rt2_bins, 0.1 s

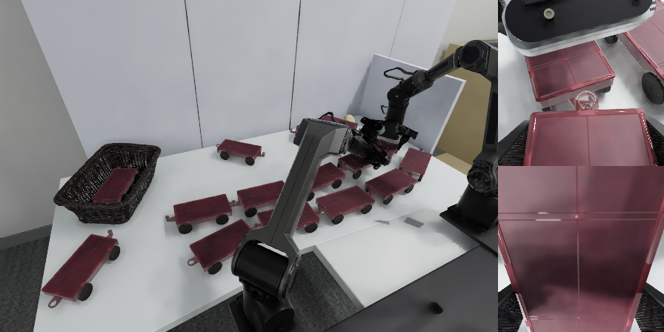R 364 -407 40, 12 -26 -96, 91 42 0, 75. L 308 -271 58, 11 -82 -56, -99 -12 -2, 75. Camera -229 435 569, 74 -33 -58, -41 -91 0

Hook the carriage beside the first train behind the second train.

0 128 128 128 128 128 128 98 128 128 126 128 128 128 98
